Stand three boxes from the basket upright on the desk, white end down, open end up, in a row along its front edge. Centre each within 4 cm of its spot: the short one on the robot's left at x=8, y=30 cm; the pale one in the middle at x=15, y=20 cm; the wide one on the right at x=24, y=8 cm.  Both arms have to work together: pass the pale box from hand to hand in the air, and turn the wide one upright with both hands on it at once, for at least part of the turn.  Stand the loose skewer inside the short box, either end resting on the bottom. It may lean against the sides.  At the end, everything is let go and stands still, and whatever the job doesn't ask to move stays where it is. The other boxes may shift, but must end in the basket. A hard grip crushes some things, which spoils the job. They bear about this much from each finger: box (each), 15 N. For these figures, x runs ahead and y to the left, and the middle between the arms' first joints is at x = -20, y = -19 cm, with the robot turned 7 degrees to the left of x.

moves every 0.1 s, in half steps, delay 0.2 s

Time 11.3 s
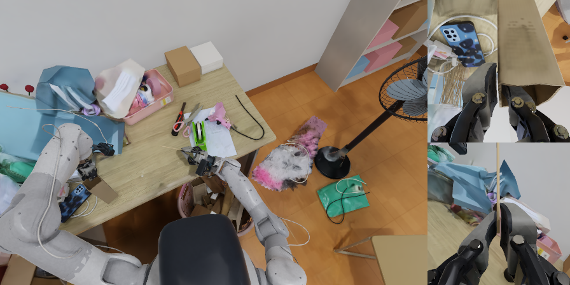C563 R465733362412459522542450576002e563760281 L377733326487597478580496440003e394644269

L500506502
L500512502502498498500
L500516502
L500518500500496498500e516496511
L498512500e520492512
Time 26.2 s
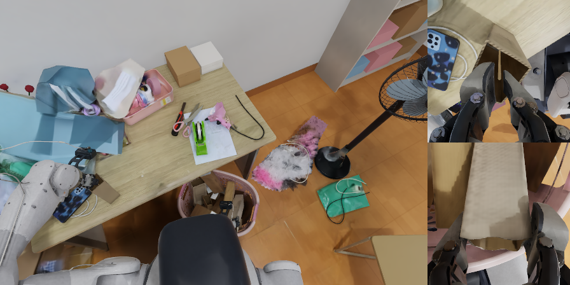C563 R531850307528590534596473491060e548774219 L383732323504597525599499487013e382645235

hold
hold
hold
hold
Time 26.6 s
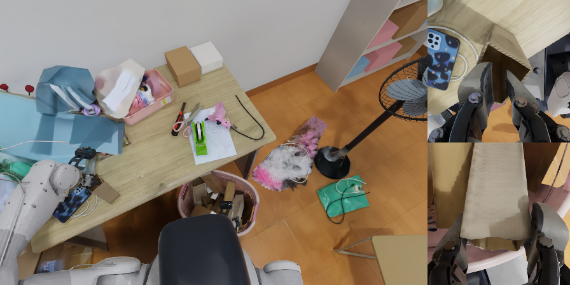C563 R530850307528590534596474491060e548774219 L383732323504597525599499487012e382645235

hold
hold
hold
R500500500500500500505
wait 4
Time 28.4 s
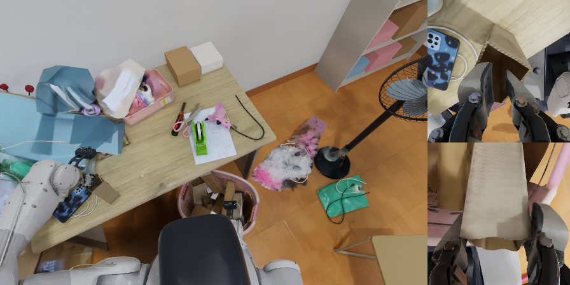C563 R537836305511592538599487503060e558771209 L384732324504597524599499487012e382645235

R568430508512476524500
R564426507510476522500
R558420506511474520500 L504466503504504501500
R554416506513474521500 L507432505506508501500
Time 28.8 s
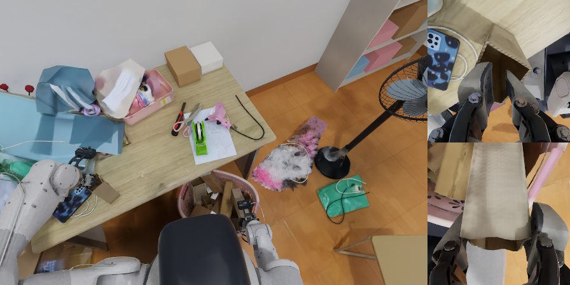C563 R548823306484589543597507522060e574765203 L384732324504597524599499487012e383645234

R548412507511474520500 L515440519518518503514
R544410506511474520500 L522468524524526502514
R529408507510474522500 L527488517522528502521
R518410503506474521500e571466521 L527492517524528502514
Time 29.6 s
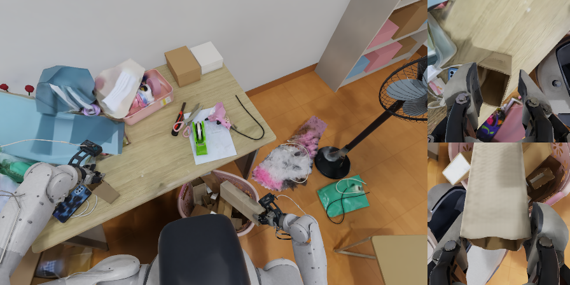C563 R554787306436568535572537559060e600752207 L392720331514587547589510455048e380650225

R443412502497474526500e573448560 L529492517524528500519
R436418497493474525500 L529494517522528500513
R429418499495474526500 L532494516522528502518
R427416501495474526500e545458579 L531494518524528502513
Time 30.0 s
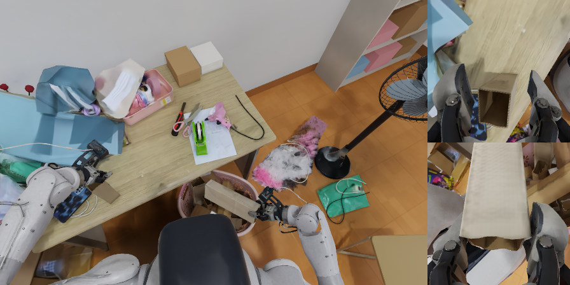C563 R542768306418554520551552569060e611745218 L398718335524578557577520440070e376656222

R427416509496480520500e541452587 L538496515524528500519
R428420516498484514500 L542500514522528500513
R425420523499488508500 L550504513522528502516
R427420534500492500500 L557506512524528502510
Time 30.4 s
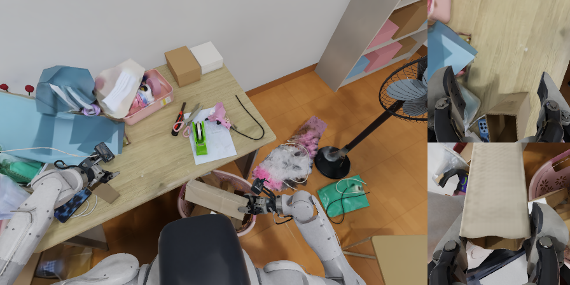C563 R526750308408539506531561573060e617740235 L405717339535568564563534430093e373662222

R425420543503498494500 L565508510526526503511
R426420552506502491500 L569512510526526503506
R429424558509506483500 L578518508526526503509
R429428565508512477500 L582520507526524503506
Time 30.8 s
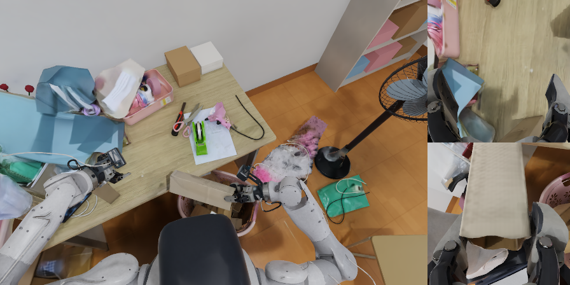C563 R512736317410543506533560572060e611741258 L417718342546556569547550427107e369669224

R429430567509512475500e446434632 L587522503524526502509
R431432567509512475500e446408622 L587522503524526502506
R435436570509516471500 L587524503526524503509
R435436568507516471500 L589524502526524503506
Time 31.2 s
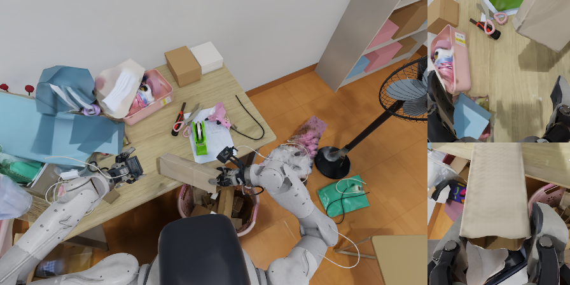C563 R498723331420557517551550570060e599733283 L434722345557544570533566432117e366676231

R443442557506512477500 L577522500520522502507
R452450550506510481500e451394546 L565518501516520501500
R475474528502506488500e480428521 L535510500508510501500
R496490511503504494500 L510504500
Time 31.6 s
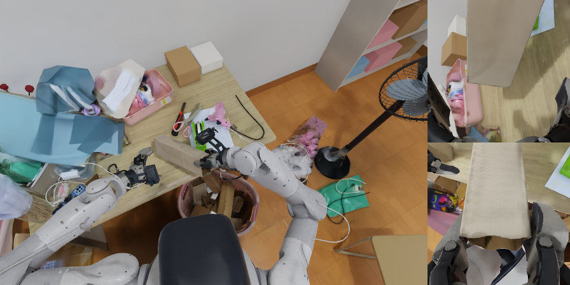C563 R486712343433569526565538566060e587716299 L449725346567534566521577440125e363685239

hold
hold
hold
hold
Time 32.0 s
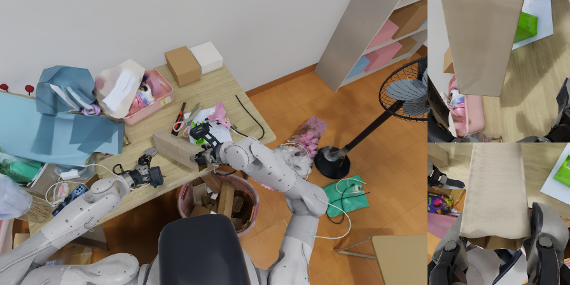C563 R485710345435570528567535566060e585710300 L450726346567534566520577440126e363689243

L505498515508502503500
L510498532513506508500
L513498541514506511500
L513494543516504511500
L517496540513504506495
L518500536509502504495
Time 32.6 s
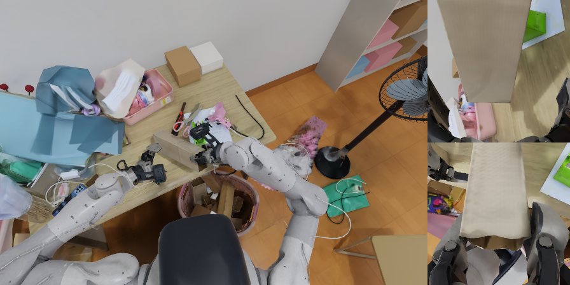C563 R485710345435570528567535566060e585709300 L453726353567532567511584448126e363696248

L510500522
L511504516502502500495
L513508517
L514510515
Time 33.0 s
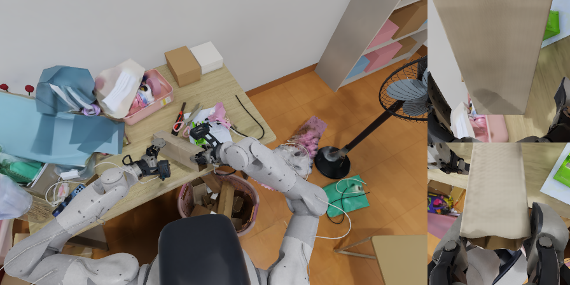C563 R485710345435570528567535566060e585709300 L456726358568530567509587451120e365702254

L508506510
L507506507
L506506509
L508506510
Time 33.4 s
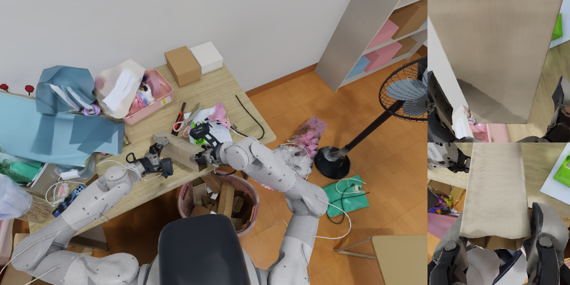C563 R485710345435570528567535566060e585709300 L458727361568530567509587451118e366706257

L508506510
L510508510
L505506507
L502504502500500502495
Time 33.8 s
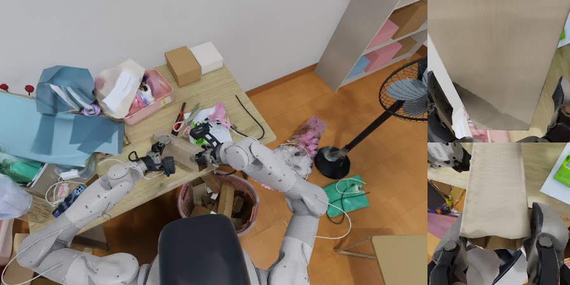C563 R485710345435570528567535566060e585709300 L460728363568530567509587451118e367708259

L500502502500500502495
L500502500500500500495
L500502500500500500495
L500504500500500500495
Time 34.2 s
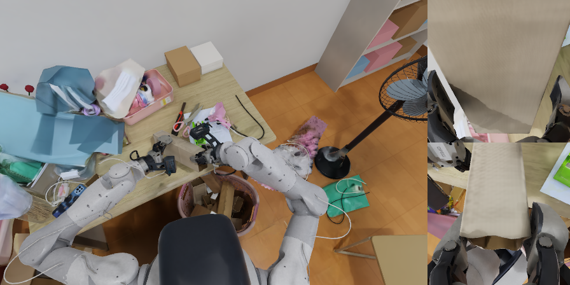C563 R485710345435570528567535566060e585709300 L460728363568530567509587451113e367709260

L500504500500500500495
L500502500500500500495
L500500500500500500495
L500500500500500500495
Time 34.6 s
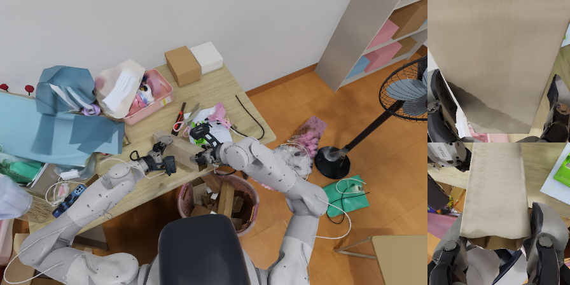C563 R485710345435570528567535566060e585709300 L460728363568530567509587451106e367709260

L500500500500500500495
L500500500500500500495
L500500500500500500495
L500500500500500500495
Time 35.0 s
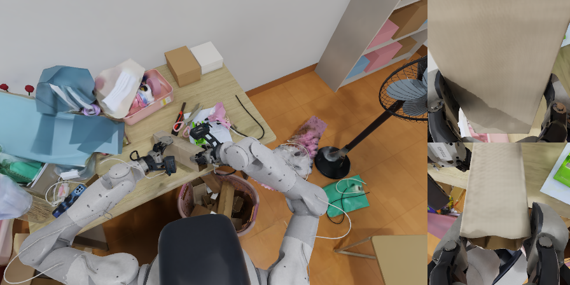C563 R485711345435570528567535566060e585709300 L460728363568530567509587451100e367709260

L500500500500500500495
L500500500500500500495
L500500500500500500495
L500500500500500500508
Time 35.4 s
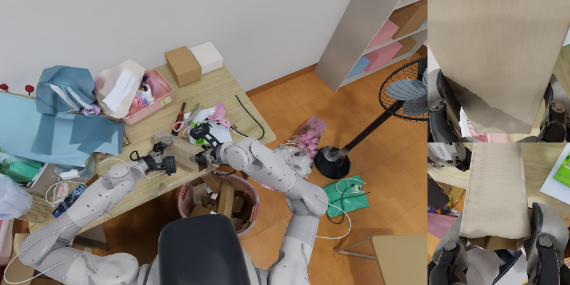C563 R485711345435570528567535566060e585709300 L460728363568530567509587451098e367709260

hold
hold
hold
R500500500500498500524 L500500500500500500505
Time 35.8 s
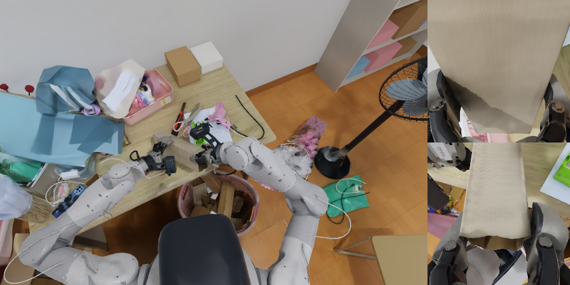C563 R485711345435570528567535566060e585709300 L460728363568530567509587451098e367709260

R500500500500498500524
R500502500498500500515
hold
hold
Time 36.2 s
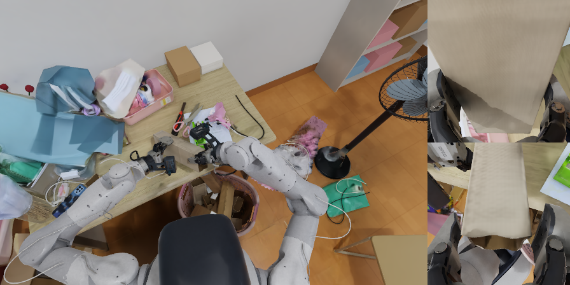C563 R485710345435570528566535566082e586709300 L460728363568530567509587451098e367709260

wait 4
R529484487
R555466475
R570500470504504501500
R571550464e588518441
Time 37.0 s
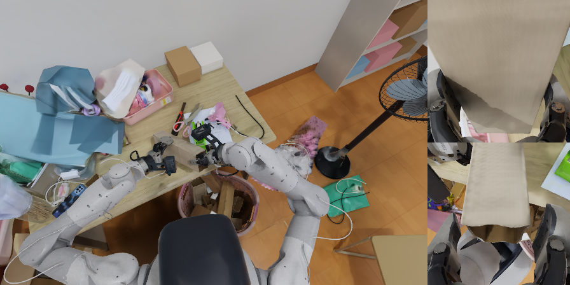C563 R490708342435571526566536566082e590710297 L460728363568530567509587451098e367709260

R568584459500504498500e590528429
R568592463501506496500
R560596460497504495500 L484502489493494493500
R559596464497504495500 L469506480487490483500
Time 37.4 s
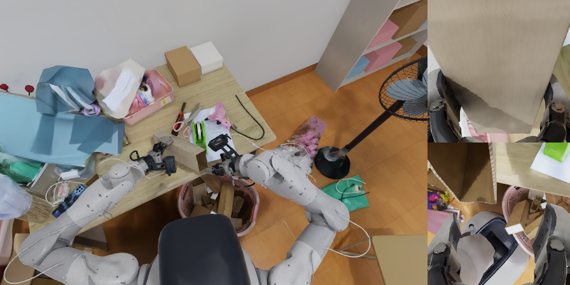C563 R504721335436571530568534565082e605714286 L460728363568530567509587451098e367708259

R552598469495506493500 L456508476483486481500
R550602472494508491500 L452508471480484478500
R545606478490510488500 L450508471480484476500
R542610481488512486500 L452508471480486476500
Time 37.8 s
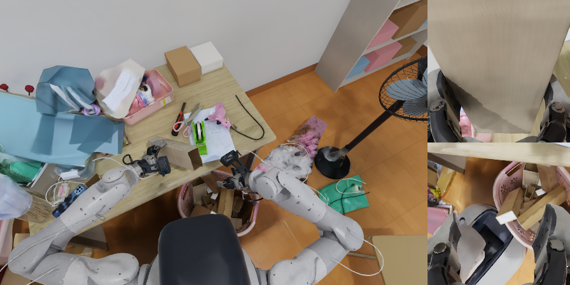C563 R515740329440574531572533561082e615720272 L452730358566529570527577443098e364701252

R535612486487512483500 L450512471480484476500
R531614487485514481500 L450512471480484476500
R524616490485516483500 L453518469482484476500
R518614491484514485500 L452518473484482477500
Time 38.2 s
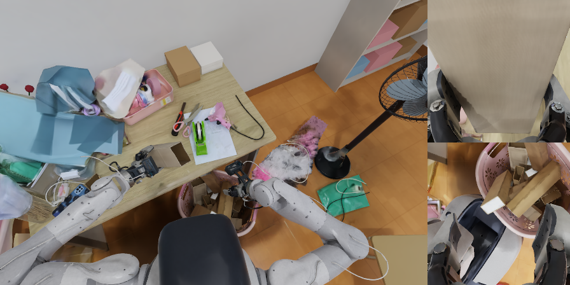C563 R523762326453583529582528551082e617723267 L443731352563527573547561437098e363690243

R516616491484514487500 L456522474486480475500
R514616492484516489500 L458520476490478474500
R510618490484518489500 L461524479492476474500
R508616491486518489500e473554503 L463526481494476475500
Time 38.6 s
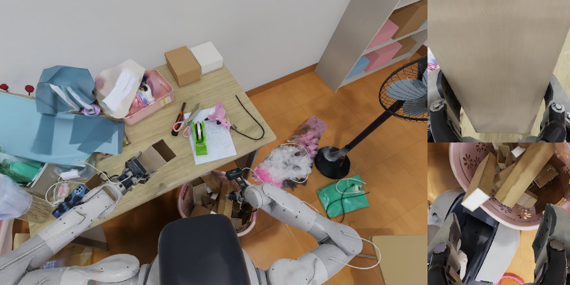C563 R527785326464590525589525538082e614729267 L433733348557521580567545440098e364681238

R503618492485516491500e467558502 L471526483498476475500
R497618491485518493500 L472528487500474476500
R494616497486518489500 L476528486502474476500
R490616498486516487500 L474528487502474476500
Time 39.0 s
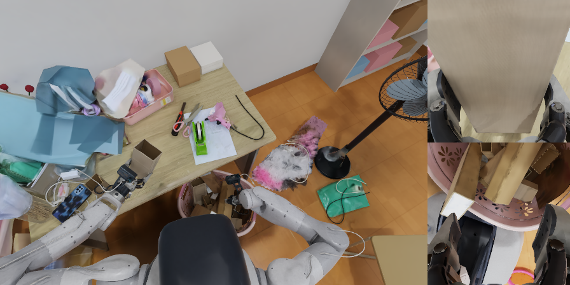C563 R527809325473594520595521524082e607739270 L426737345544511589584531455098e364680237

R483614503486514487500 L476528488502474476500
R481614503486514487500 L476526488502474476500
R479612506486514485506e417560511 L478526488503474474500
R479612506486514485506e407558510 L476526488502474476500
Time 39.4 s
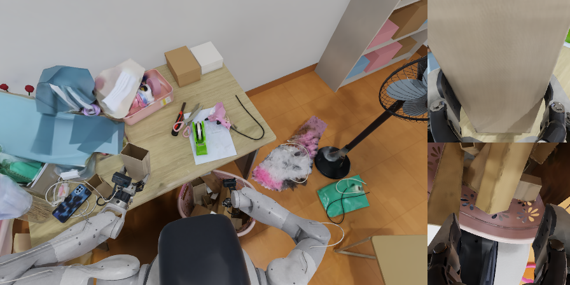C563 R524832326483598513598515512082e595749274 L420741343526502596595516474098e363686239

R475596504488514490505 L479524490502480480500
R482580507492512488500 L483520491501482484500
R493544505495506493500 L491512496501490492500
R500516498 L500506498
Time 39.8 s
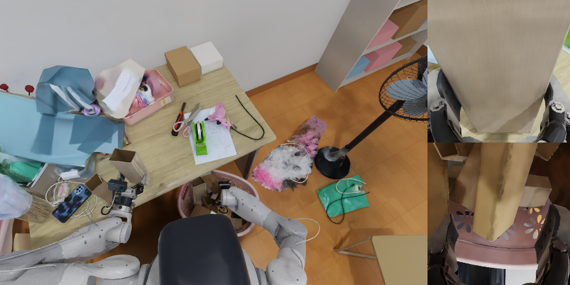C563 R519851327493600506600507502088e581758276 L415745342510497599600502490098e363692242

R504502501
hold
hold
L500506500
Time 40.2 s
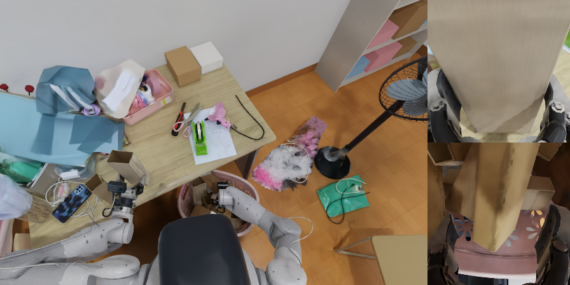C563 R519853327494600505600506502088e576759277 L415746341509496600600501491098e363694242

L500512500
L500510498
L498510498
L498514500
L500512500
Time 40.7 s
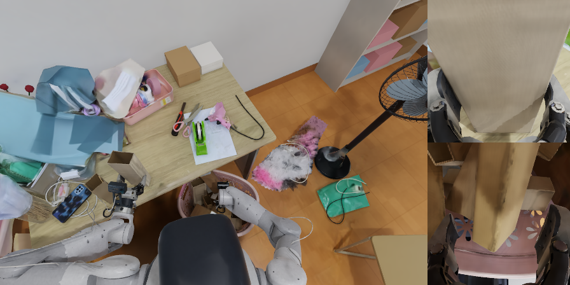C563 R519853327494600505600506502088e576759277 L415748341509496600600501491098e363695243

L500510500
L500512500
L500516500
L500516500
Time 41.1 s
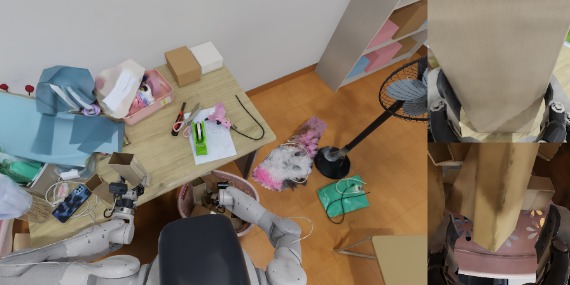C563 R519853327494600505600506502088e576759277 L415750341509496600600501491098e363697243

L500500500500500500500
L500500500
hold
hold
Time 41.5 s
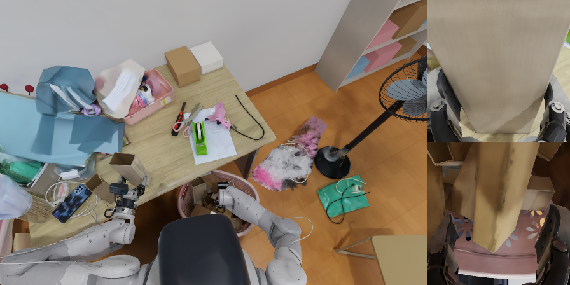C563 R519853327494600505600506502088e576759277 L416750341510495599600501490097e363698244

hold
R500526500502500498500 L500502500500500500519
R500550500503498494500 L500502500500500500519
R499558496 L500500500500500500513
